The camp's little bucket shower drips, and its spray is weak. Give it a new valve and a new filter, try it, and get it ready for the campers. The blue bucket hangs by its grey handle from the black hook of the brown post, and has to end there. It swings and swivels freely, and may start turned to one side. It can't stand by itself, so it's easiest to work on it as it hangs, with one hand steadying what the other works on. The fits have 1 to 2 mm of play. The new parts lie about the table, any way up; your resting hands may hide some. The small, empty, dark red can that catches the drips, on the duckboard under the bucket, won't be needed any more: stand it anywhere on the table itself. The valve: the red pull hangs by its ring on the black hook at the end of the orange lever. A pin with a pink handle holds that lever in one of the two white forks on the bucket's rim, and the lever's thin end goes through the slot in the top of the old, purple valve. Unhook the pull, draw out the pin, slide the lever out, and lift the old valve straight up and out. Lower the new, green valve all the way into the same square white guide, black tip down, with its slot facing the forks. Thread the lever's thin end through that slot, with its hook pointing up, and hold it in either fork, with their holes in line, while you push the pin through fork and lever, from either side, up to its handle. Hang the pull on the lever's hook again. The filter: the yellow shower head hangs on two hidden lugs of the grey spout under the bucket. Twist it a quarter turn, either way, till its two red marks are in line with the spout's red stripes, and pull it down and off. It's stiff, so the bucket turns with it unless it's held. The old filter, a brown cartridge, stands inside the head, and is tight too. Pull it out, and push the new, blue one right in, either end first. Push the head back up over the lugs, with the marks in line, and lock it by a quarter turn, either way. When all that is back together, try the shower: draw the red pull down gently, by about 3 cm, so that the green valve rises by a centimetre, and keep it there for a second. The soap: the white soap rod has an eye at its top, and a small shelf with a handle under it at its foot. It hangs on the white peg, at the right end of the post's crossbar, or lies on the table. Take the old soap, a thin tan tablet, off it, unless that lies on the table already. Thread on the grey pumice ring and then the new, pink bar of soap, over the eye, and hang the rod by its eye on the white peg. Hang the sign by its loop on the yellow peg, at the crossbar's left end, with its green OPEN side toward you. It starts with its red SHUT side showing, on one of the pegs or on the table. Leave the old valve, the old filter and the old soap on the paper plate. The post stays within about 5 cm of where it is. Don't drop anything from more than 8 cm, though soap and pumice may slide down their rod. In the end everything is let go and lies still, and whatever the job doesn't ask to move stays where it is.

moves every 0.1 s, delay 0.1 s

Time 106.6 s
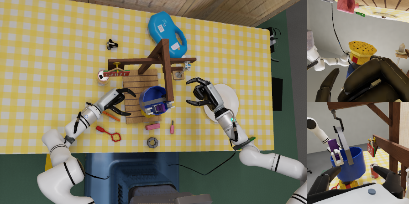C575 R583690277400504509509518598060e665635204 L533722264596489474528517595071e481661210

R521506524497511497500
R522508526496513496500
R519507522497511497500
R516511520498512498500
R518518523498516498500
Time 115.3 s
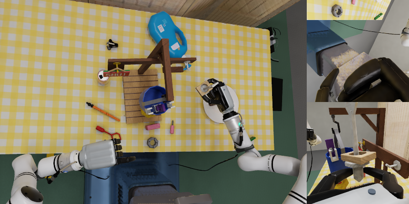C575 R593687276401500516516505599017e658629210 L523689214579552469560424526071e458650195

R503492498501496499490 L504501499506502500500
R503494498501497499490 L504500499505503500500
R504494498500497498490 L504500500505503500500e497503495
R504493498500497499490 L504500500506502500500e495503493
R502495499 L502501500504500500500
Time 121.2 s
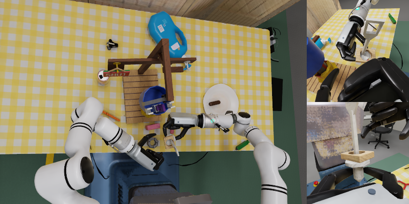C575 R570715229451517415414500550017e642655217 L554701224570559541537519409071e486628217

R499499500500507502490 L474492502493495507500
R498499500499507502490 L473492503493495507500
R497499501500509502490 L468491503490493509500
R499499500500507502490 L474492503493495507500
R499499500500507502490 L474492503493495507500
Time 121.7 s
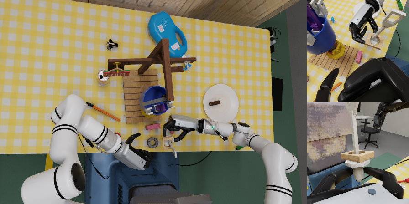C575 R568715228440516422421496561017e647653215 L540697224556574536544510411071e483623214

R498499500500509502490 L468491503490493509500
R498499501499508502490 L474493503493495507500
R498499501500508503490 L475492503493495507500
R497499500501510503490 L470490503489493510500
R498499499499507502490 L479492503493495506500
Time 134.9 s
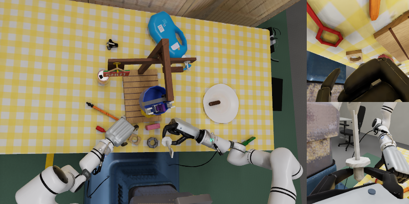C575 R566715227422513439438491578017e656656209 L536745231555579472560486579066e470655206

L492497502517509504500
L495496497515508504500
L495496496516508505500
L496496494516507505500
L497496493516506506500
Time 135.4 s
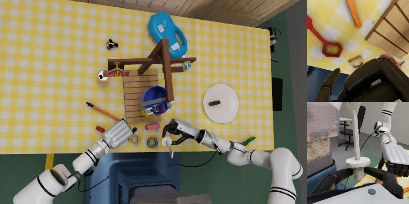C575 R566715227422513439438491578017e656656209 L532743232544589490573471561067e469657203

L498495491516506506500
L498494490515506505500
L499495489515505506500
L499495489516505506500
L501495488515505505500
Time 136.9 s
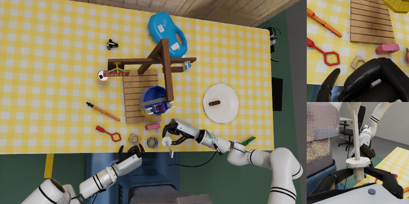C575 R566715227422513439438491578016e656656209 L538740219515576563597477504067e468670194

L533510494515505507500
L535511495513505506500
L531510495511504506500
L526508497509504505500
L516505498504502502500
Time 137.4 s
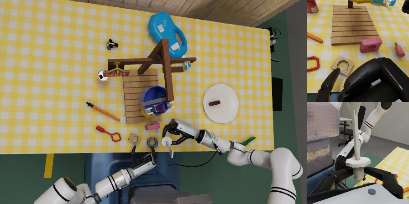C575 R566715227422513439438491578016e656656209 L553745216512561579599491492067e475679193

L513504500505502502500
L513504500506502502500
L514504499505502502500
L511502499504501502500
L509502499503501502500
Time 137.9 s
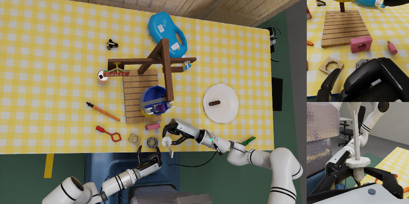C575 R566715227422513439438491578016e656656209 L559747216513554583599496488067e479683192

L509502500502501501500
L509502500503501501500
L508501500503501501500
L507501500502501501500
L504500501e498502496
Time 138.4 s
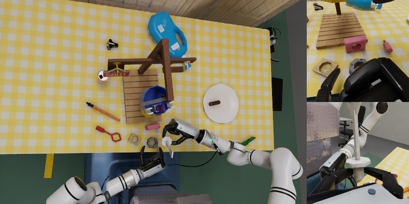C575 R566715227422513439438491578016e656656209 L563748215513551585599499486067e482684191

L502500501e497501496
hold
hold
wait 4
L501506504
L502511506
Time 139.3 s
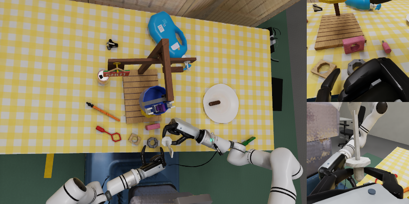C575 R566715227422513439438491578016e656656209 L563749216513550586599500485067e481685191

L503510506
L503505503
L502504503
L502505503
L502505503
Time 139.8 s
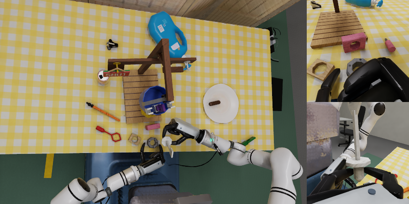C575 R566715227422513439438491578016e656656209 L564753219513550586599500486067e484687190

L503505502e501504494
L503505502e501505493
L501505503
L501503502
hold
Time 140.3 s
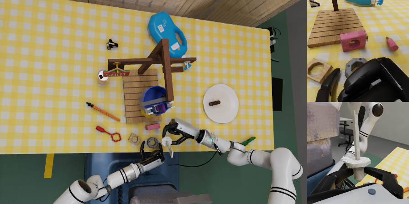C575 R566715227422513439438491578016e656656209 L564756220513550586599500485067e485689188

hold
hold
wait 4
L500500499501501500460
L500500499501501500460
L500500499500500500460
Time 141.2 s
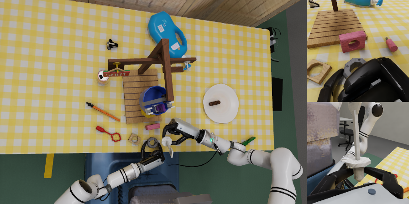C575 R566715227422513439438491578016e656656209 L564756220513549586599500485049e486689188

L500500499500500500460
L500501500500500500460
L500501500500500501460
R500505501497501504490 L501485498500501500490
R501510502494503507490 L501470498
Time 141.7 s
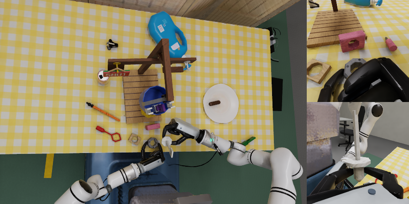C575 R566715228421509440439491579016e655658208 L565754219514549586599500484048e485688189

R501510500496502504490 L500478501499501499490
R500507500496501504490 L503480498498504497490
R500507501495502506490 L508473493498508495490
R501510500496502505490 L510468492498509494490
R500509500496502505490 L510468492498509494490
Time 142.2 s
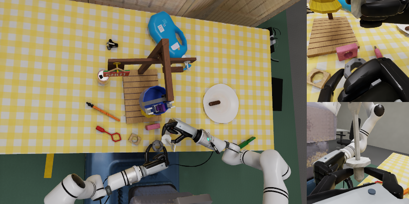C575 R566719228418498442442492581016e653666206 L567742217523551583597493477048e480681195

R500509501495502505490 L511467491498510493490
R500510500495501505490 L512466491498510492490
R498510500495501505490 L511467491498510493490
R496509500495502505490 L512467490498510493490
R495509500495502505490 L512466490499510493490
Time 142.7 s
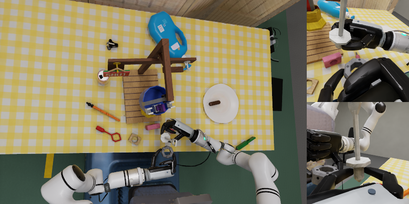C575 R566724229418485445446495584016e649675202 L573725212543550575590479462048e481672204

R488506499496500502490 L511466491499510493490
R481503498497499499490 L510465492499511493490
R478500498497499498490 L510465492499511493490
R478498498498498496490 L507464494500511494490
R478496498499497495490 L504463496500511495490
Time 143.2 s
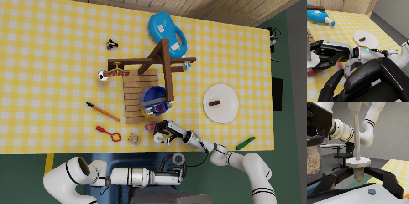C575 R558726228418482446445500584016e645678202 L579708207563546563578467447048e484662211

R478494498499498495490 L503463498501511496490
R487497499499499497490 L495465504504511499490
R496498500 L487467510506510502490
L483469513507509503490
L479472513508507504490
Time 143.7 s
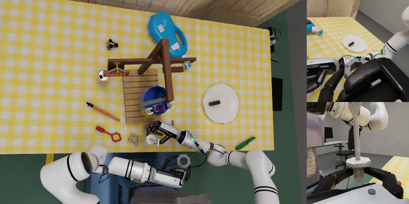C575 R552725227418486444443504582016e644673207 L576692209574544552566469432048e486644216

L474480517510505507490
L473486520510504508490
L473488521511503508490
L475491519510502508490
L479493517508502507490
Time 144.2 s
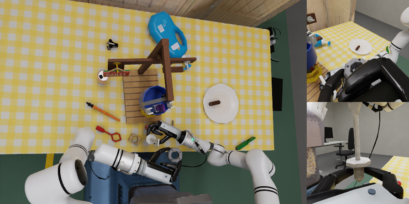C575 R552724227418486444443504582016e644673207 L564684217573545552563487423048e483626215

L483494514506502505490
L489496508504501503490
L492500506503500503490
L492503506503501503490
L492503507503501503490
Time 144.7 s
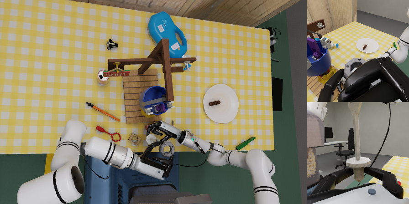C575 R552724227418486444443504582016e644673207 L557682222570546554561498421048e483619213

L493502505503501502490
L494502505503500502490
L494502505502500502490
L494503505502500502490
L495502504502501502490
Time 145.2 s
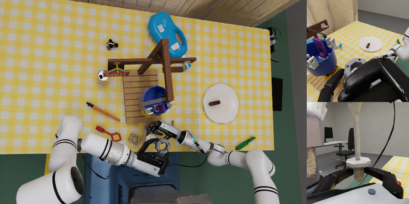C575 R552724227418486444443504582016e644673207 L554683224569546555561503421048e482619213

L496501502
hold
hold
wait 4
L500501500505499499490
L500502500510499497490
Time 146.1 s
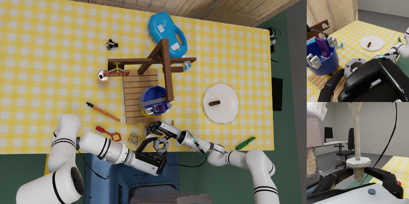C575 R552724227418486444443504582016e644673207 L553684225569545556560506420048e482619212

L499504500511498497490
L499504500511498497490
L499505500507499498490
L499507500503499499490
L500506502
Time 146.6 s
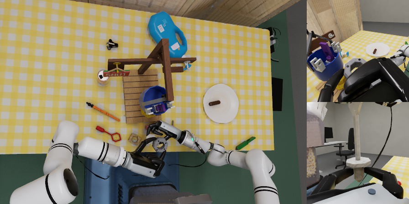C575 R552724227418486444443504582016e644673207 L552686225570532564562517424048e480620212

L501505503
L501504503496500500490
L501504502492500501490
L501505501491500501490
L501505500490500501490
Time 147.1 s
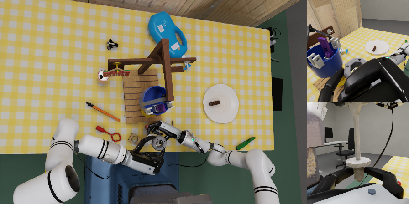C575 R552724227418486444443504582016e644673207 L552688226569538561562512423048e480623213

L501505500489500501490
L501505501489500501490
L501503501494500500490
hold
hold
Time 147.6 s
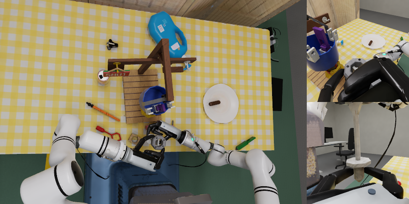C575 R552724227418486444443504582016e644673207 L552690226569547556562502422048e482627214

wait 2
L500511500
L500521500
L501526500
L501527500
L501525500
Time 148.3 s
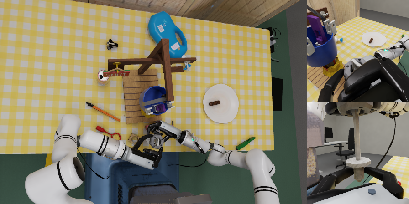C575 R552724227418486444443504582016e644673207 L552699227569547556562502422048e482634215

L501520499
L501515499
L500509500
L500507500
L500508500
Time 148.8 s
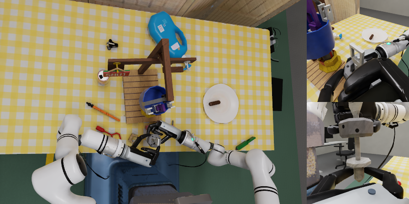C575 R552724227418486444443504582016e644673207 L553706227569547556562502422048e483642216

L501508499
L501507499
L500507500
L500508500
L500506500
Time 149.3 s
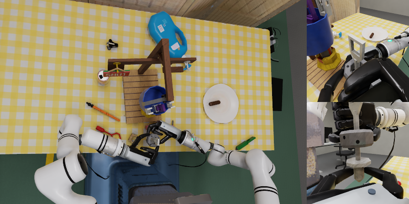C575 R552724227418486444443504582016e644673207 L553710227569547556562502422048e483645216

L500503499
hold
hold
hold
L500500500500500500533
